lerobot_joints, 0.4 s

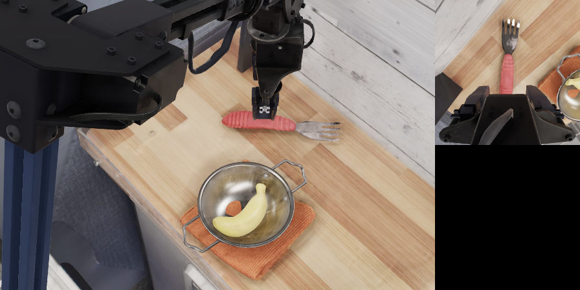R joints 18 24 4 -1 61 63, 349 113 68, 1 -2 -100, -69 -73 1, 46. Camera 36 -176 605, 36 42 -84, 76 -65 0
{"j1.pos": 18.4, "j2.pos": 24.4, "j3.pos": 3.6, "j4.pos": -1.1, "j5.pos": 60.5, "j6.pos": 62.9, "grip.pos": 89}

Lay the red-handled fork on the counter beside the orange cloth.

{"j1.pos": 17.9, "j2.pos": 25.7, "j3.pos": 3.7, "j4.pos": -0.3, "j5.pos": 59.1, "j6.pos": 64.5, "grip.pos": 89}
